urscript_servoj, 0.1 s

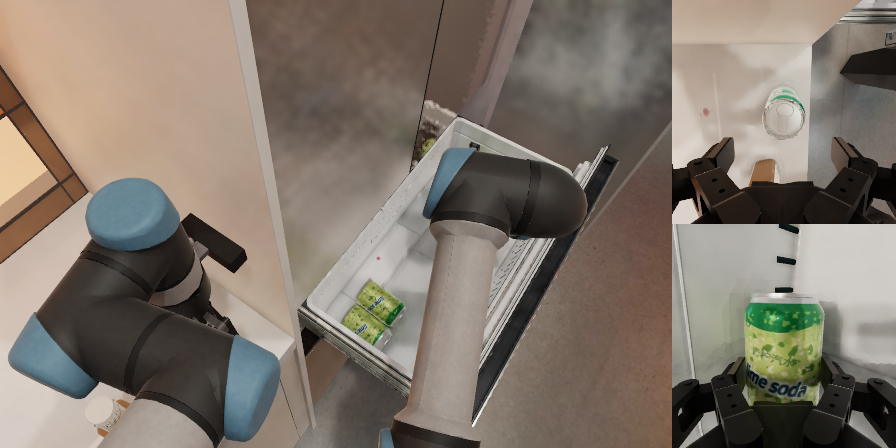R joints -216 -16 75 -190 -99 102, 736 -674 81, 42 -50 -75, -46 60 -66, 63. L joints -224 -100 117 -108 -90 15, 384 68 480, 0 0 -100, -85 -52 0, 85. Camera 70 -8 1152, 50 -21 -84, -39 -92 0
servoj([-3.7711, -0.2740, 1.3077, -3.3098, -1.7244, 1.7830]) # right
rq_move(66) # right
servoj([-3.9031, -1.7380, 2.0423, -1.8764, -1.5730, 0.2578]) # left
rq_move(1) # left

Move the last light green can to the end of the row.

servoj([-3.7775, -0.3373, 1.3771, -3.3312, -1.7198, 1.7769]) # right
rq_move(134) # right
